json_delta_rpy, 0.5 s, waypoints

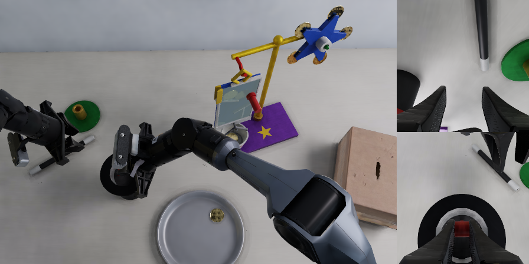R 303 178 118, -2 71 -71, 100 3 0, 15. L 385 311 87, 18 -37 -91, 91 42 1, 40. Camera 2 -2 862, 47 2 -88, 2 -100 -1

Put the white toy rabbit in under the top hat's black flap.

{"right": {"position": {"x": 2.1, "y": 19.7, "z": -15.1}, "rotation": {"roll": 0.3, "pitch": 0.2, "yaw": -0.8}, "grip": 0.00}, "left": {"position": {"x": 8.7, "y": 41.4, "z": -23.6}, "rotation": {"roll": -4.9, "pitch": -2.2, "yaw": 11.5}, "grip": 0.39}}
